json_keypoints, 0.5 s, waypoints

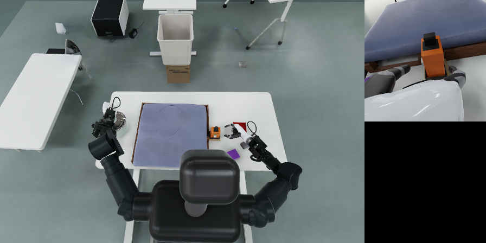R 494 -202 101, -4 90 -43, 98 -5 -19, 59, tips 9 144 168, 8 216 171, -6 152 121, -27 157 118, -48 161 114. L 542 503 177, 4 26 -97, 99 -16 0, 48, tips 38 120 190, 41 181 195, 43 128 145, 61 132 143, 79 133 137. Camera -109 29 1241, 50 3 -86, 4 -100 -1
{"right": {"points": [498.5, -310.1, 152.9, 454.7, -200.1, 108.8, 532.3, -203.9, 93.4], "thumb": [9.1, 144.4, 168.4], "index": [8.3, 216.4, 170.6], "middle": [-5.7, 151.5, 121.2], "ring": [-27.3, 157.1, 117.9], "little": [-48.2, 160.9, 114.1]}, "left": {"points": [537.2, 471.9, 292.6, 576.1, 497.4, 176.8, 508.9, 508.1, 176.6], "thumb": [37.7, 119.8, 189.6], "index": [41.0, 181.0, 195.2], "middle": [42.9, 128.4, 145.5], "ring": [61.5, 132.3, 142.6], "little": [78.6, 133.3, 136.9]}}

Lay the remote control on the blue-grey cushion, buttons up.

{"right": {"points": [486.2, -347.3, 180.5, 434.5, -301.0, 75.0, 510.7, -281.5, 75.5], "thumb": [9.1, 145.5, 168.0], "index": [8.2, 216.1, 170.7], "little": [-48.2, 160.9, 114.0]}, "left": {"points": [536.9, 471.9, 292.6, 578.3, 497.0, 176.9, 505.9, 508.5, 176.7], "thumb": [37.5, 120.9, 189.2], "index": [40.9, 179.4, 195.1]}}
